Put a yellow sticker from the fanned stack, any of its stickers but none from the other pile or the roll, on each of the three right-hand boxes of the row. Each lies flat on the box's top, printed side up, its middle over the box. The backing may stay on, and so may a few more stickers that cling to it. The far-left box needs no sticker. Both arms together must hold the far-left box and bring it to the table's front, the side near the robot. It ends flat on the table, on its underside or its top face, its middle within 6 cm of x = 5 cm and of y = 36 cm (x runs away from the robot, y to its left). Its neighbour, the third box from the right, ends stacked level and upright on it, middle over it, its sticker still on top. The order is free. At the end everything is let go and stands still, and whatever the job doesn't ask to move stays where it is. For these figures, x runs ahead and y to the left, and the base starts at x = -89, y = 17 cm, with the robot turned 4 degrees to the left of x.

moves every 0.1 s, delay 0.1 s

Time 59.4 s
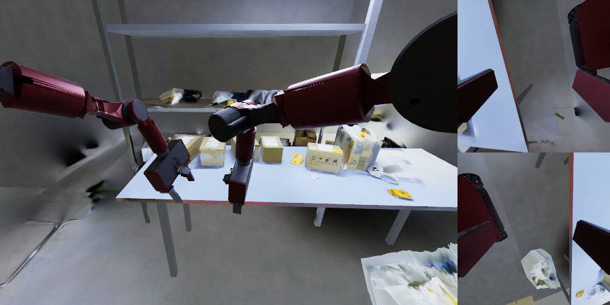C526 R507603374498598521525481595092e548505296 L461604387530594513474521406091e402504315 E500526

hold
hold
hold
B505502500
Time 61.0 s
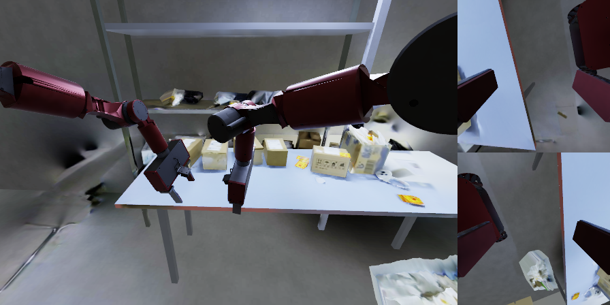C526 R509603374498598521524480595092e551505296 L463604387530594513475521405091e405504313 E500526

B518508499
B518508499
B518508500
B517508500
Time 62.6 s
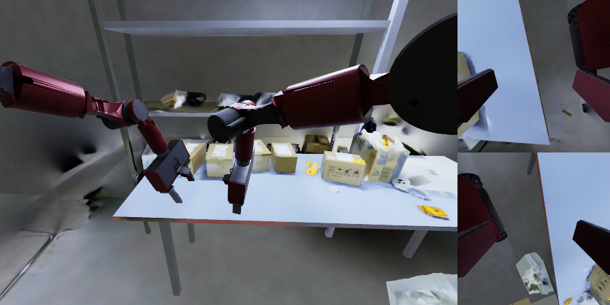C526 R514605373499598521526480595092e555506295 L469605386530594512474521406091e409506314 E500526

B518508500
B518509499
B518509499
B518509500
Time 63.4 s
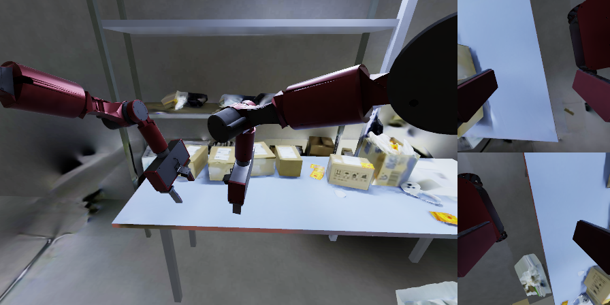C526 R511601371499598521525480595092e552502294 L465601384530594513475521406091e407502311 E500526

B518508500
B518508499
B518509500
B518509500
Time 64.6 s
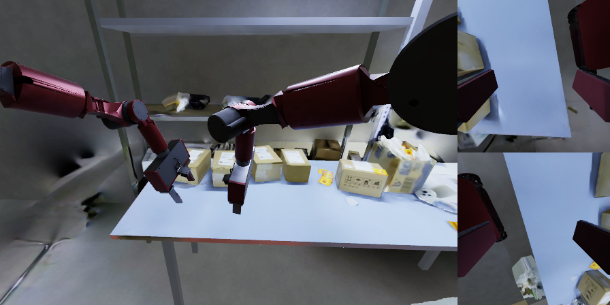C526 R509602375498598521524480595092e551504298 L463603388530594513475521405091e405503315 E500526

B518509500
B518509500
B518509500
B518508500
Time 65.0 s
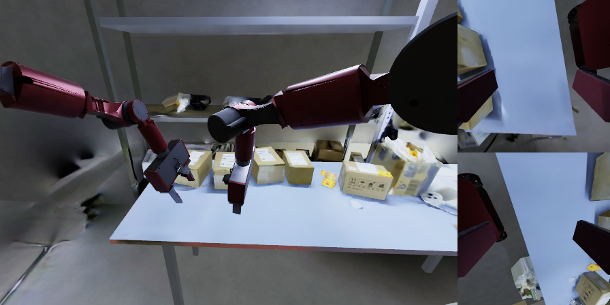C526 R509604376499598521525480595092e551506298 L464605389530594513475521406091e405506316 E500526

B517508500
B517508500
B517508499
B518508499
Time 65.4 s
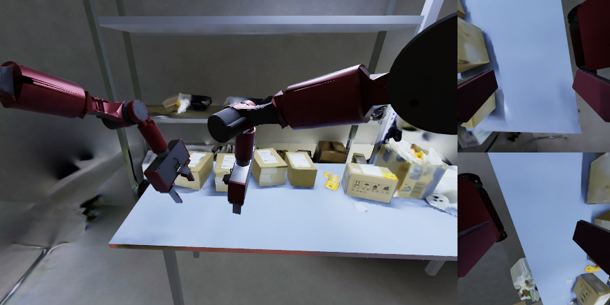C526 R511604377499598521526480595092e551505298 L465605390530594512473521406091e406505318 E500526

B518508500
B518509500
B518509500
B518509500
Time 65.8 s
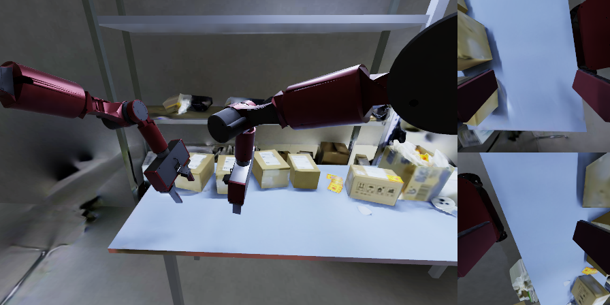C526 R509604379499598521525480595092e550506300 L463605392530594513474521406091e404505319 E500526

B518508500
B517508499
B517508500
B517508500
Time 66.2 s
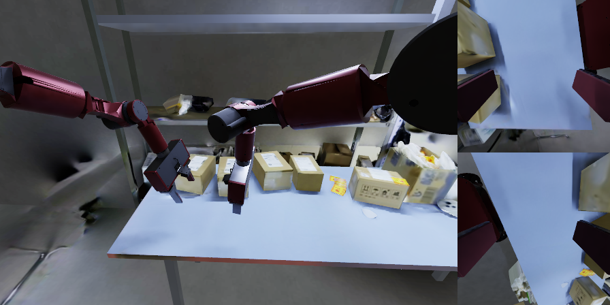C525 R508600378498598521524480595092e550501300 L463601390530594513476521405091e405501316 E500526

B518508499
B518508499
B518508500
B518509500
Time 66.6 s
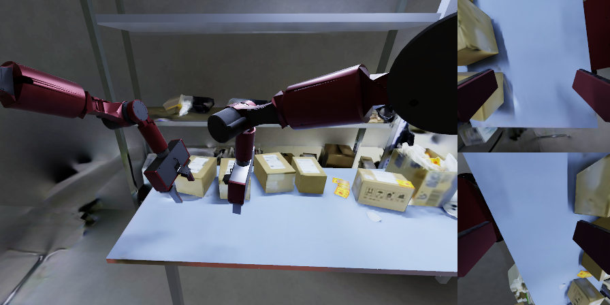C526 R506606376499598521525480595092e547507299 L461607389530594513475521406091e402507316 E500526

B518509500
B518509500
B517508499
B517508499
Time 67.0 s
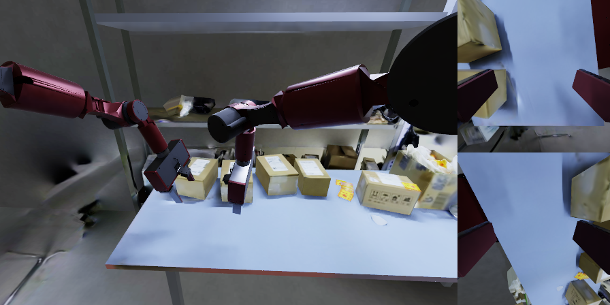C526 R509602374499598521525480595092e551504296 L464603387530594513475521406091e405503314 E500526

B517508500
B518508500
B518508500
B518508500
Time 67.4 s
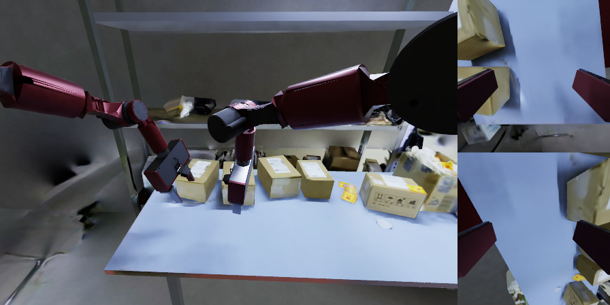C527 R509606372499598521526480595092e549508294 L464607385530594512474521406091e404507313 E500526

B518509499
B518509499
B518509500
B518508500
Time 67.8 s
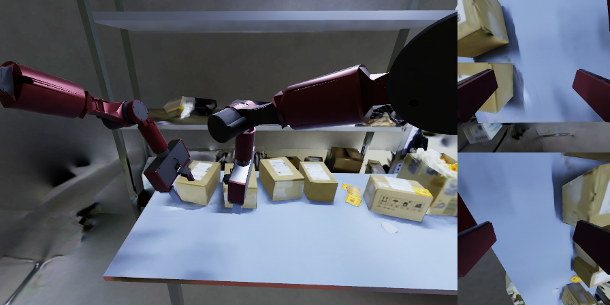C526 R505602376498598521524480595092e546504298 L459603389530594513475521405091e401503315 E500526

B517508500
B517508500
B517508500
B518508499
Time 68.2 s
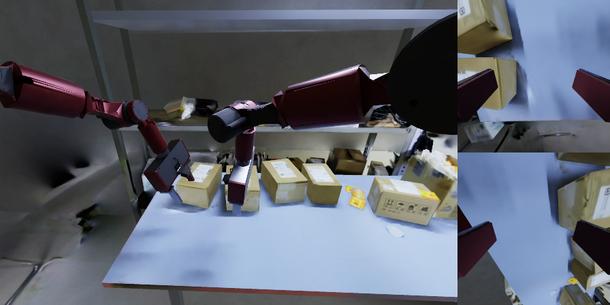C527 R508607374498598521524480595092e551509297 L463608386530594513476521405091e405508313 E500526

B518508499
B518509499
B518509500
B518509500
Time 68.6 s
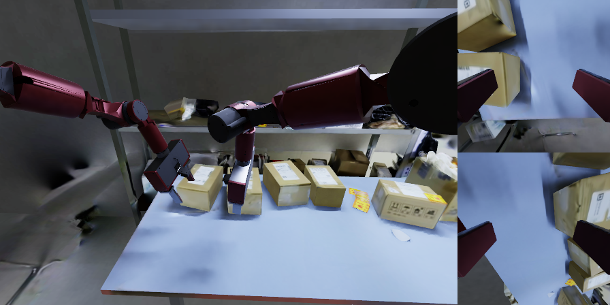C526 R508600375498598521524480595092e550501297 L462600387530594513475521405091e404501314 E500526

B518508500
B518508500
B517508499
B517508500
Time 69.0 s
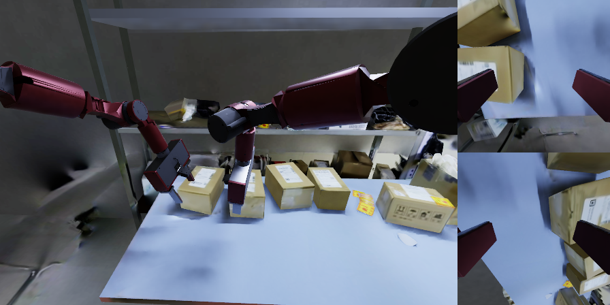C526 R509602374499598521525480595092e551504296 L464603387530594513475521406091e405503314 E500526

B517508500
B518508500
B518508499
B518509499
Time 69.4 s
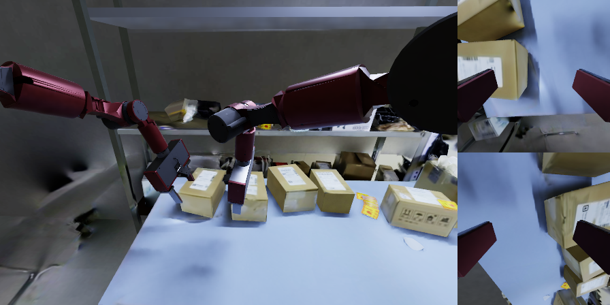C526 R509603374499598521525480595092e549505296 L463604387530594513474521406091e404504315 E500526

B518509500
B518509500
B518508499
B518508499
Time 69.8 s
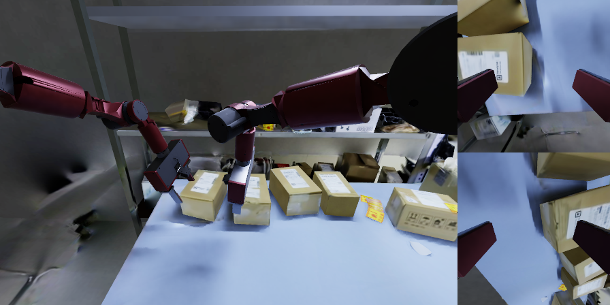C526 R511600374499598521525480595092e552501296 L465601387530594513474521406091e407501314 E500526

B517508500
B517508500
B517508500
B518508500
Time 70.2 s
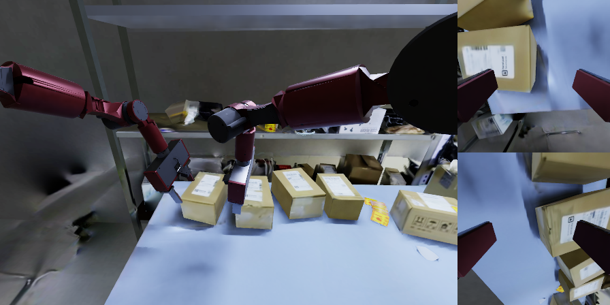C526 R509601373499598521525480595092e551502295 L464601386530594513475521406091e405502313 E500526

B518508499
B518509499
B518509499
B518509500
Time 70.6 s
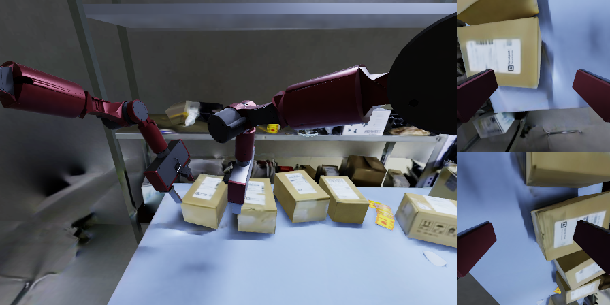C526 R509599376499598521525480595092e550501298 L464600389530594513474521406091e405500317 E500526

B518508500
B517508500
B517508500
B517508500
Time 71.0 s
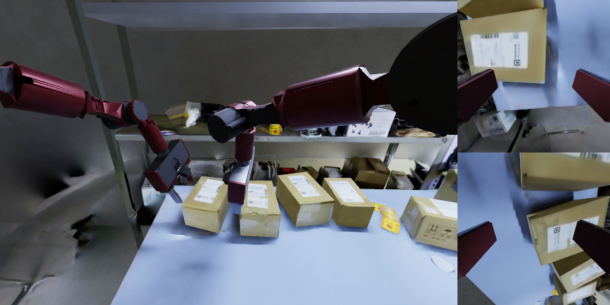C526 R509604374499598521524480595092e550506296 L463605386530594513475521406091e405505313 E500526

B518508499
B518508499
B518509500
B518509500
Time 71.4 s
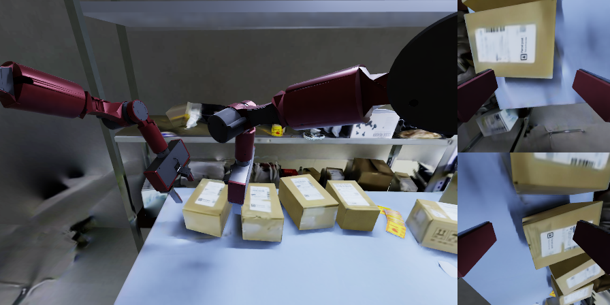C527 R510603373499598521526480595092e551504294 L465604386530594512474521406091e406504314 E500526

B518509500
B518508500
B518508499
B517508499
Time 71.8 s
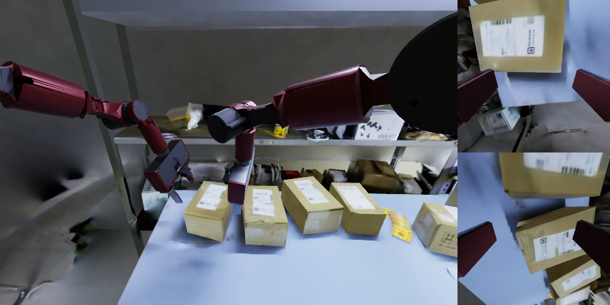C526 R510600372499598521524480595092e551502294 L464601385530594513475521406091e406501312 E500526

B517508500
B517508500
B518508500
B513507499
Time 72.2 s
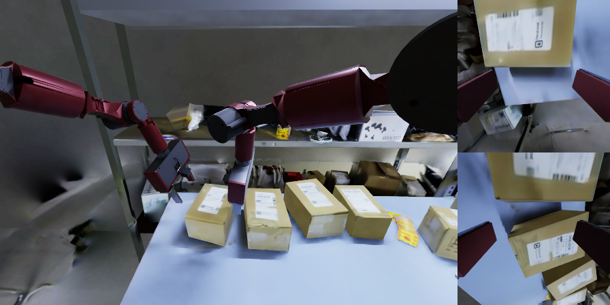C526 R510602373498598521524480595092e552503295 L465603385530594513475521405091e407503311 E500526

B509505499
B504503500
hold
hold
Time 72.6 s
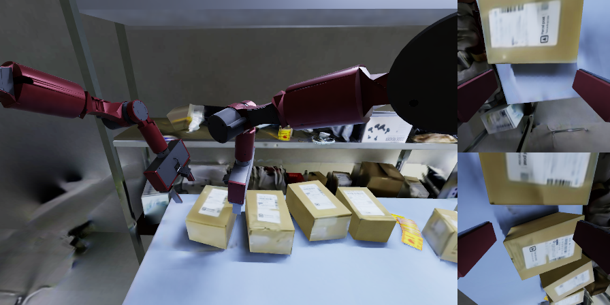C526 R513600374499598521525480595092e554502296 L467601387530594513474521406091e408501314 E498528

hold
E390578
E390578
E436533
E485505
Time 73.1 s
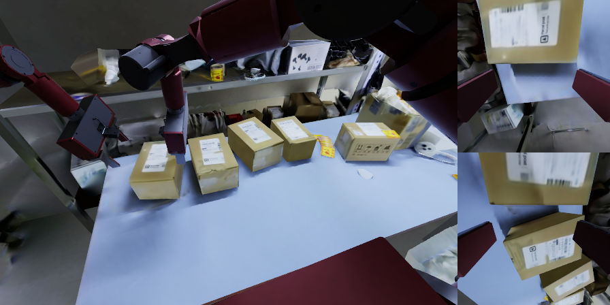C541 R464600368492598519493480598092e528502307 L417601365525594522506521402091e385501278 E481541

hold
hold
R498506502 L500505501
R496510505 L499510503
R496513505500501500500 L499513504
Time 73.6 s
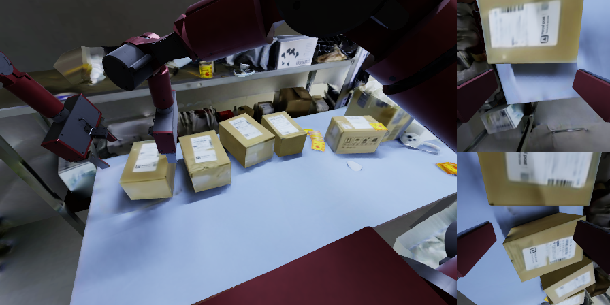C542 R455601365491598518487480597092e522502308 L408601359523594523512521403091e382501270 E478542

R496513505e491509498 L499513504
R495513504e491509497 L499512504
R496510502 L500510503
R499511501 L500511501
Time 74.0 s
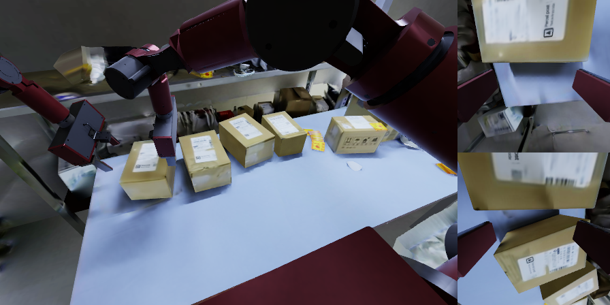C542 R453606367491598519488480597092e519506309 L408606361523594523513521403091e381504272 E478542

R500513500 L500513500
R500515500 L500514500
R500515500e493505495 L500514500
R500514500e493505493 L500514500
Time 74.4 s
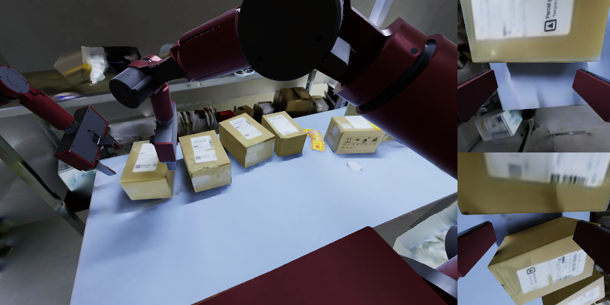C542 R453611367491598519488480597092e518509310 L408611361523594523513521403091e381507274 E478542

R500513499 L500513500
R500513500 L499514500
R500514500 L500514500
R500515499 L500514499
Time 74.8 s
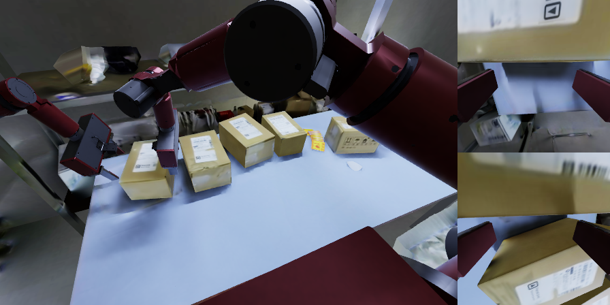C542 R453617367491598519488480597092e515511309 L408617361524594523513521403091e380509276 E478542

R500514500 L500514500
R500511500e494505495 L500512500
R499509499e493505494 L503510500
R497509499 L506508501
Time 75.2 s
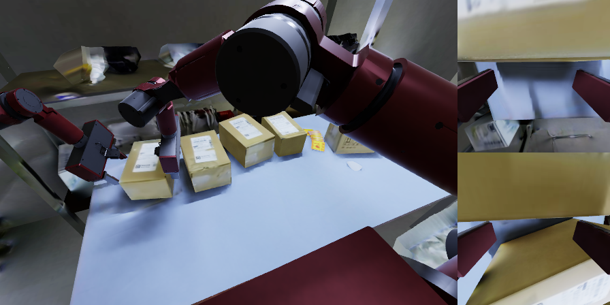C542 R453622367491598519488480597092e514514309 L408622361524594523513521403091e380512277 E478542

R497507500 L505506501
R497503499 L505503500
R496501499 L505501500
R494500499 L506500501
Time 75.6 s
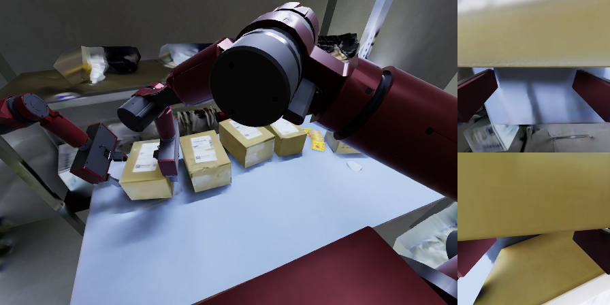C542 R452624367491598519488480597092e512516309 L410624361523595523512521403091e381513278 E478542

R493501499 L506500501
R496501500 L504501500
R499497500e497499493 L502498500
R499494499e498497492 L501494500
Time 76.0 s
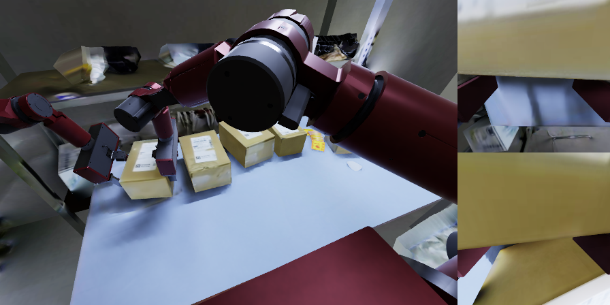C542 R451624367492598519488480597092e512517309 L411624362522595524513521403091e382513278 E478542

R499491499 L501490500
R499487500 L501487500
R499486500 L501486500
R499492500 L501491500
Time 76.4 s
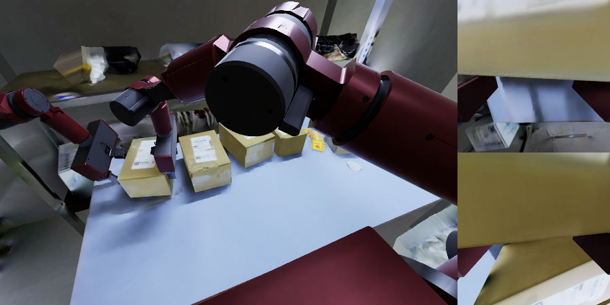C542 R451620367492598519488480597092e511516307 L411621362523595523513521403091e382511278 E478542

R499497501 L501497500
hold
hold
hold
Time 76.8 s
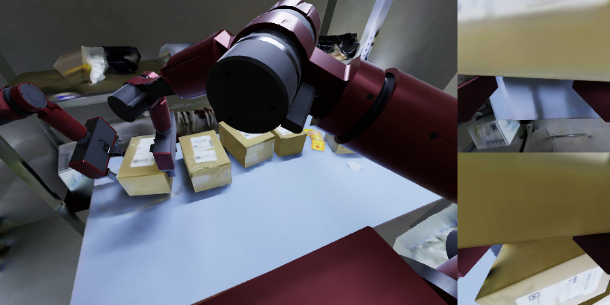C542 R451619367492598519488480597092e512514306 L411619362523595523513521403091e383510277 E478542

hold
R501501494 L503500494
R502501488 L505500489
R502500487 L505500488
R503499488 L505500488
R503499487 L505499487
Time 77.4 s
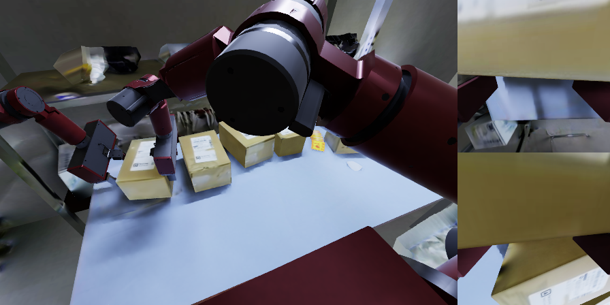C542 R452619363492598519488481597092e512512303 L413619357523595523513521403091e382507275 E478542

R503500487 L505499487
R502500487 L505500488
R502500488 L505500488
R503500488 L505499488
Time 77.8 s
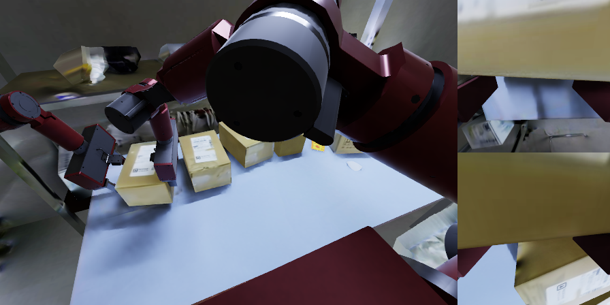C542 R454619357493598519488481597092e512509298 L415619352523595523513521403091e382504272 E478542

R503499487 L505499487
R502499487 L505500487
R502500488 L505500488
R503500488 L505499488
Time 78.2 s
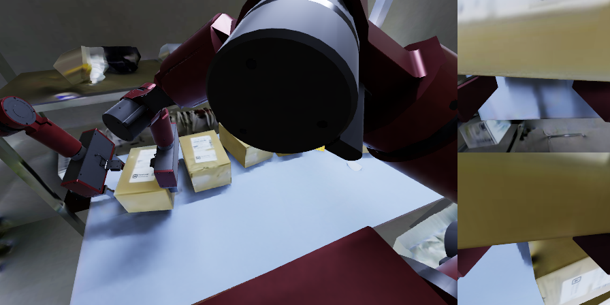C542 R456619351493598519488481597092e512506292 L416619346523595523513521403091e381501269 E478542

R503499487 L505499488
R502500487 L505500487
R502500488 L505500487
R503500487 L505499488
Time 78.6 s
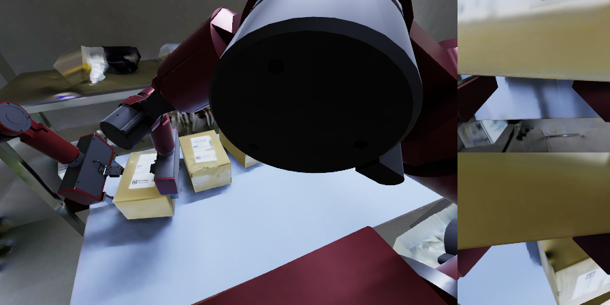C542 R458619346493598519488481597092e513504287 L418619341523595523513521403091e381498267 E478542

R503500487 L505500488
R502500487 L505500487
R502500488 L505500487
R501499494e499500487 L503500493e502496497
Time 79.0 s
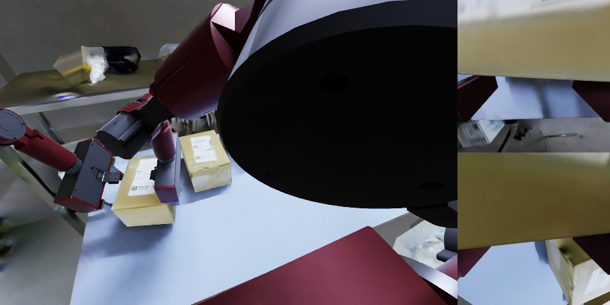C542 R459619340493598519488481597092e513503282 L420619335523595523513521403091e381496264 E478542

R501499493 L503499493
R500500494e499500489 L503500494e501497497
Re498502492 L501500498e500500499
Re497503492 Le500500500
